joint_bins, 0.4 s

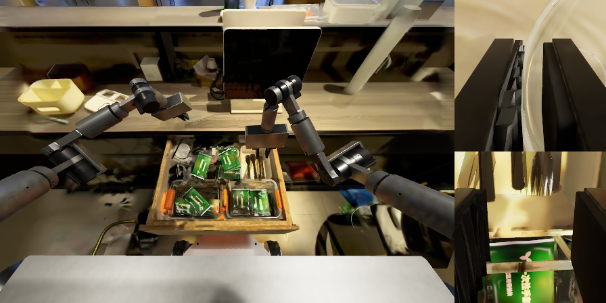R joints 161 -92 -95 -70 12 126 35, 524 -150 22, 0 -9 -100, 0 -100 9, 31. L joints 24 74 -52 -77 -33 78 -74, 724 203 45, 46 -20 -87, 19 -93 32, 7. Base. Head 0 57. Camera 174 -1 585, 54 0 -84, 0 -100 0

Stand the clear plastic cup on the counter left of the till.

128 128 128 128 128 128 128 103 125 127 127 135 126 124 132 16 128 128 128 128 128
